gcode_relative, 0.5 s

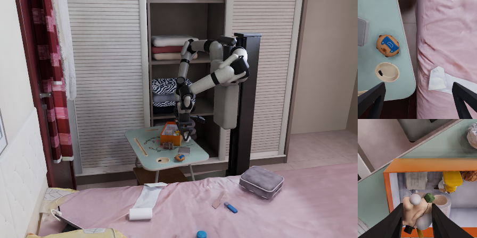R 215 -208 105, 1 1 -100, 49 87 2, 32. L 356 238 183, 1 0 -100, 14 99 0, 79. Camera 927 1695 851, -33 -88 -34, -94 35 0

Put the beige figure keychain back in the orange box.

T1 G91 G1 X-0.1 Y1.7 Z-27.3 A0.2 B-0.2 C0.1 S0.0
T2 G91 G1 X0.0 Y0.0 Z0.0 A0.0 B0.0 C0.0 S79.9
